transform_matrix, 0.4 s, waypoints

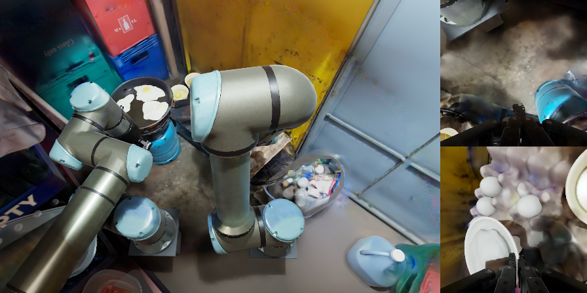R 468 -47 317, 46 -13 -88, -82 33 -48, 4. L 241 233 477, 11 -13 -99, 46 89 -7, 0. Camera -165 -46 1232, 48 3 -88, 2 -100 -2
right matrix: -0.351 -0.816 0.459 0.468 -0.936 0.328 -0.132 -0.047 -0.043 -0.476 -0.878 0.317; gripper: 0.004
left matrix: -0.882 0.460 0.107 0.241 0.446 0.885 -0.131 0.233 -0.155 -0.068 -0.986 0.477; gripper: 0.000

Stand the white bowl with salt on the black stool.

right matrix: 0.202 -0.836 0.511 0.557 -0.978 -0.149 0.144 -0.092 -0.044 -0.529 -0.848 0.314; gripper: 0.000
left matrix: -0.881 0.460 0.107 0.241 0.447 0.885 -0.130 0.233 -0.155 -0.067 -0.986 0.477
